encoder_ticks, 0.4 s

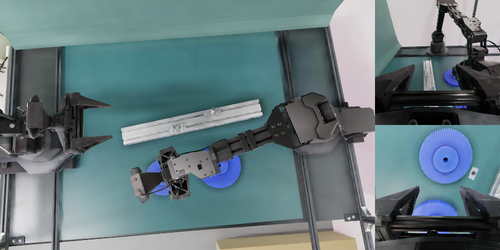R joints 16 30 -14 1 68 -1, -142 24 96, -4 10 -99, 96 28 -1, 73. L joints 0 -52 68 0 -15 0, -2 172 306, 1 -100 -2, -100 -1 -1, 73. Camera -172 -28 989, 21 -1 -98, -7 -100 -1
2227,2386,1894,2064,2819,2036,73,2048,1456,2817,2049,1880,2054,73

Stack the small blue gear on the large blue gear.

2215,2454,1803,2062,2821,2041,74,2048,1456,2817,2049,1880,2054,73
